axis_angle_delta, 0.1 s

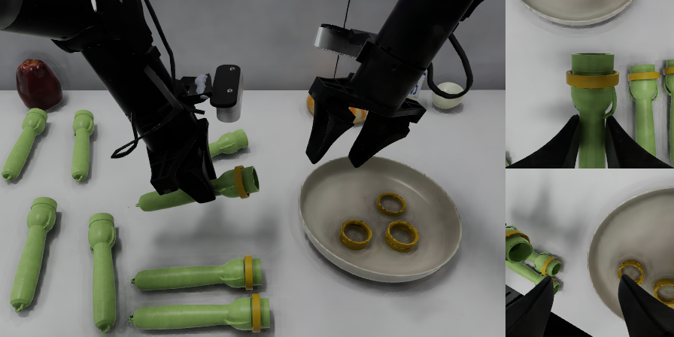R 360 -112 129, -11 36 -92, 29 -88 -38, 55. L 340 41 92, -4 -37 -93, -100 0 5, 19. Camera 10 -10 429, 73 -1 -68, 0 -100 1

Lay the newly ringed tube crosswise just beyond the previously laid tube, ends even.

right position: -0.8 -3.1 -1.5; rotation: -0.71 -0.31 0.63 9.7; gripper: 5.3
left position: -0.9 -0.5 -0.1; rotation: 0.97 -0.17 0.14 7.9; gripper: 0.6
